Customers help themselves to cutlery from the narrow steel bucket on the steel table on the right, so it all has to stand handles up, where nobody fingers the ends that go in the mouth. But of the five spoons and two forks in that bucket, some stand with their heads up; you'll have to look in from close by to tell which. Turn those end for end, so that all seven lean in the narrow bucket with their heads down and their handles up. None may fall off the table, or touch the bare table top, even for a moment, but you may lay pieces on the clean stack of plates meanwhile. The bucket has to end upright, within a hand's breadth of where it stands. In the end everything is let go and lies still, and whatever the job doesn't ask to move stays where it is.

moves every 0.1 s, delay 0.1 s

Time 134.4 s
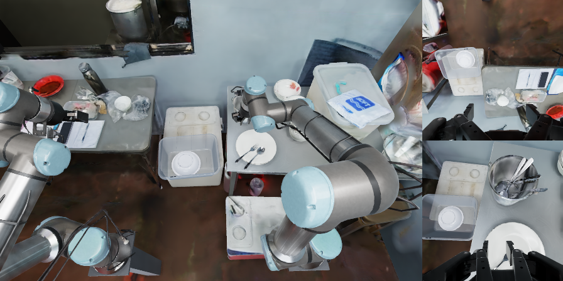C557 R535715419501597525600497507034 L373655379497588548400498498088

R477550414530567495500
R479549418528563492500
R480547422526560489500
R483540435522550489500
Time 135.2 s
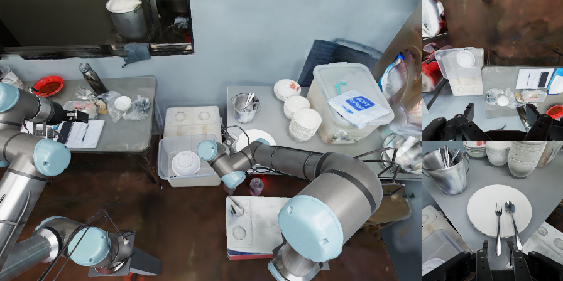C557 R525734387543581540569499428034 L373655379497588548400498498088

R498504495502504498500
R499502498
R499501499
hold
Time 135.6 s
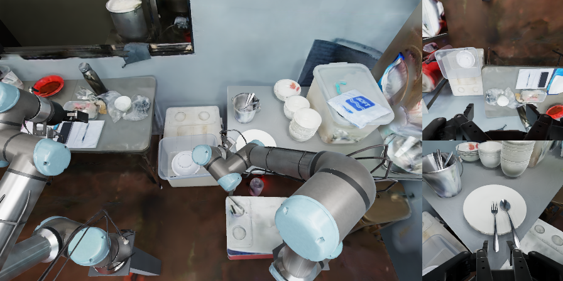C557 R524735385547579540565500424034 L373655379497588548400498498088

hold
hold
hold
hold
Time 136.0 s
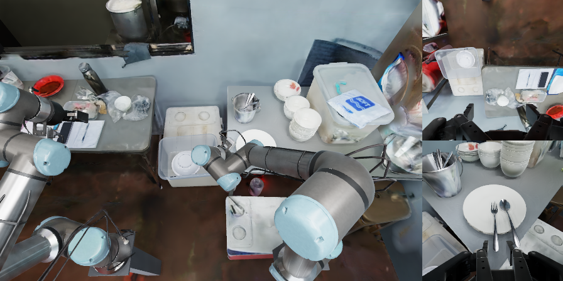C557 R524735385547579539565499424034 L373655379497588548400498498088

R503506502
R505512504
R509524507
R513534509500499501500
R513535510
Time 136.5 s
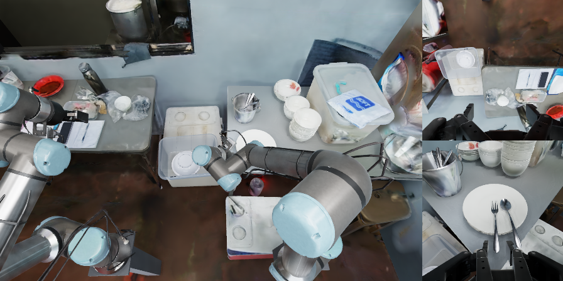C557 R525738387547579540565499424034 L373655379497588548400498498088

R512533509
R510529507
R508526506
R507523505
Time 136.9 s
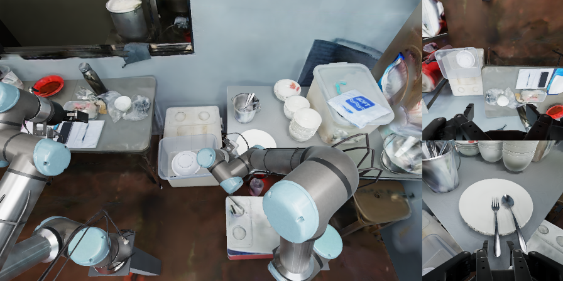C557 R528745389546579540566500425034 L373655379497588548400498498088

R506520504
R505515503500500500466
R504511502500500500466
R503507501500500500466
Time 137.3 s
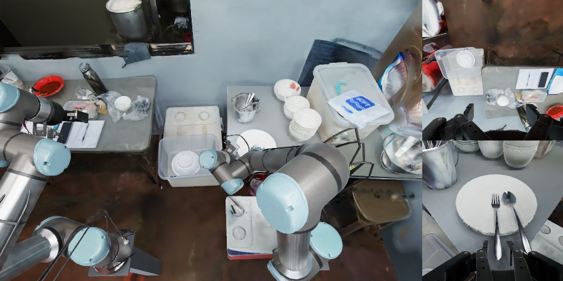C557 R529750390546579540566500425034 L373655379497588548400498498088

R502504500
R501503500500500500478
R501502500500500500487
R501501500500501500487
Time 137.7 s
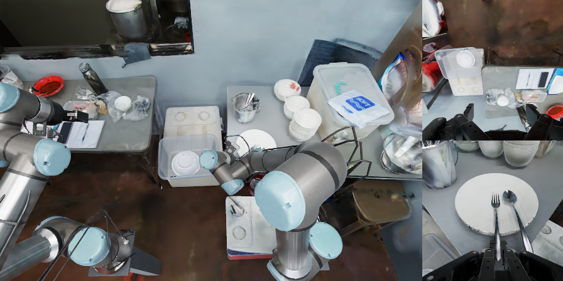C557 R529751390546579540566500425013 L373655379497588548400498498088

R501501500500501500487
hold
hold
hold
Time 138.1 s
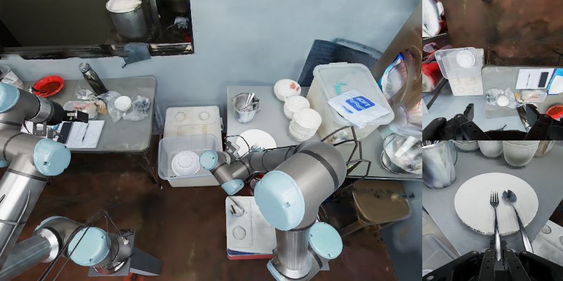C557 R529752390546579540566500425013 L373655379497588548400498498088

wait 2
R500493500
R500486500
R501467504498497501490
R502450509498493502490
R505432525493482506490
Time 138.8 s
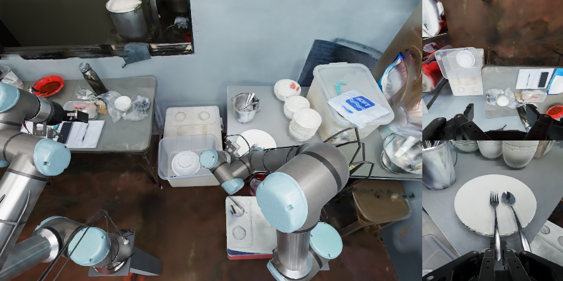C557 R530749390546579540566499425013 L373655379497588548400498498088

R508420538489472510490
R512411551484463512490
R514406559481457513490
R516403564478452512490
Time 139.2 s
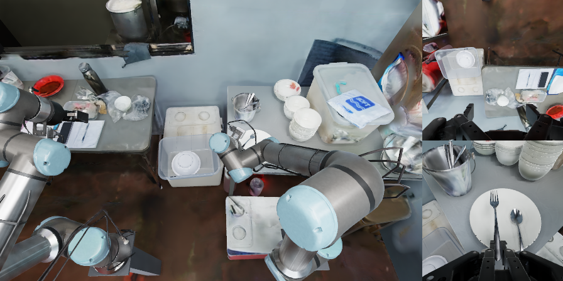C557 R532729400530587539582498443013 L373655379497588548400498498088

R517402567476449510490
R519409569473445508490
R520416570471442505490
R521431569469440502490
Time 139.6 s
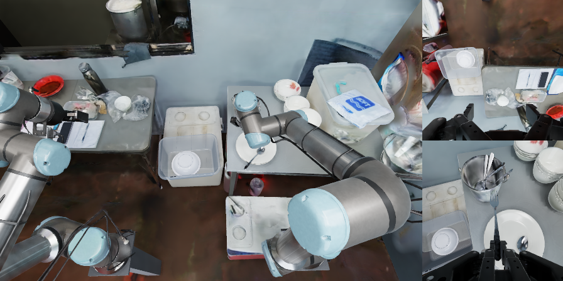C557 R536710414510595529597497477013 L373655379497588548400498498088

R521445568468439498490
R522458567468438493490
R522467567468438490490
R522474566470438485490
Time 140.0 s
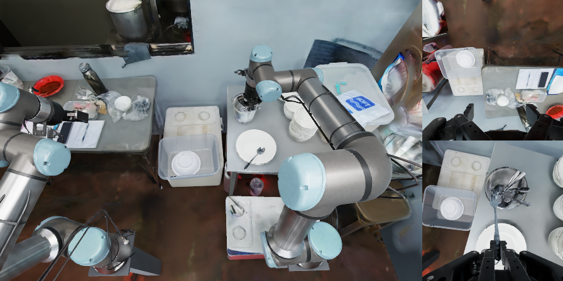C557 R542695433502600502594497535013 L373655379497588548400498498088

R523477566472438481490
R523479566475438477490
R522479566478437474490
R520481562482442473490
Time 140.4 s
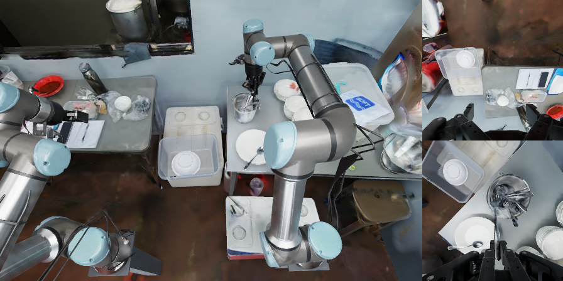C557 R548690447518597486569498573013 L373655379497588548400498498088

R519482559486446473490
R514485547490457478490
R511488536494467483490
R506491523496479489490
